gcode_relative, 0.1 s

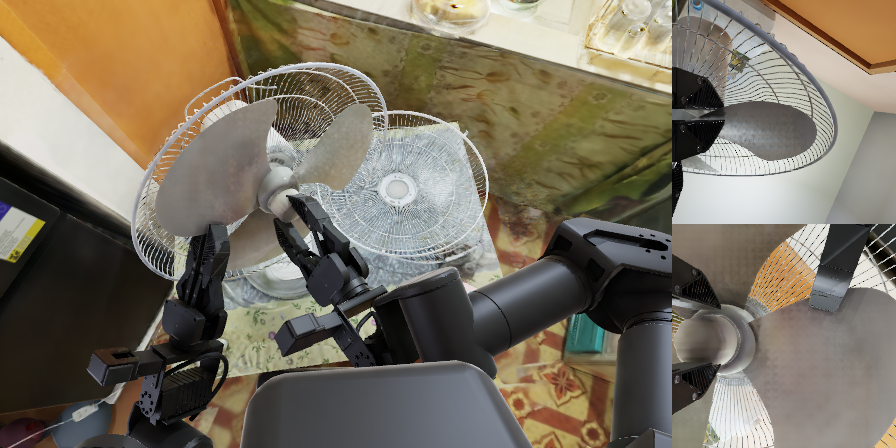R 363 95 375, 80 59 -12, 44 -44 78, 47. L 313 197 406, 88 -22 42, -41 -81 42, 11. Camera 143 21 898, 35 1 -94, 2 -100 0

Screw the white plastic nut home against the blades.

T1 G91 G1 X1.8 Y1.4 Z-0.5 A0.0 B0.0 C0.0 S32.4
T2 G91 G1 X0.0 Y0.0 Z0.0 A0.0 B0.0 C0.0 S0.0
